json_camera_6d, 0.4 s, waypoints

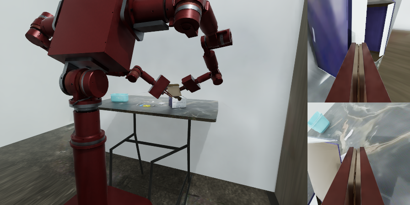R 192 -95 1213, -77 37 52, 64 43 64, 0. L 114 -45 1086, 78 57 28, 59 -80 -2, 0. Camera 232, 0 -98 -18
{"right": {"position": [0.192, -0.095, 1.213], "rotation": [-0.015, -0.820, 0.572, 0.637, 0.434, 0.638], "gripper": 0.000}, "left": {"position": [0.114, -0.045, 1.086], "rotation": [-0.214, -0.177, 0.961, 0.593, -0.805, -0.016], "gripper": 0.000}}

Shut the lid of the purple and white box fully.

{"right": {"position": [0.197, -0.119, 1.161], "rotation": [-0.015, -0.816, 0.578, 0.637, 0.438, 0.635], "gripper": 0.000}, "left": {"position": [0.113, -0.045, 1.091], "rotation": [-0.221, -0.182, 0.958, 0.598, -0.801, -0.014], "gripper": 0.000}}
